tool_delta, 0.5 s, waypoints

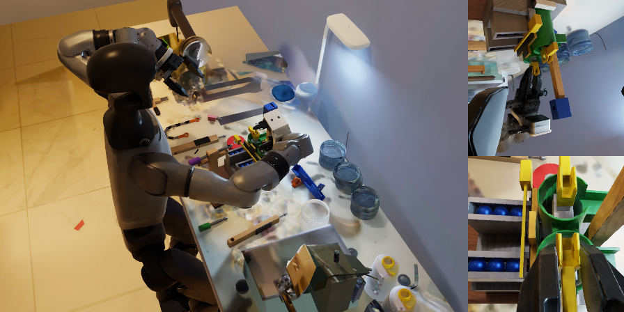R 88 895 840, -38 66 64, 86 0 52, 13. L -112 808 982, 73 64 -26, 48 -20 86, 69. Camera 1028, 0 75 67, 100 0 0

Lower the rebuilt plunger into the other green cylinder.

R492500508500500500487 L500500500500500500501
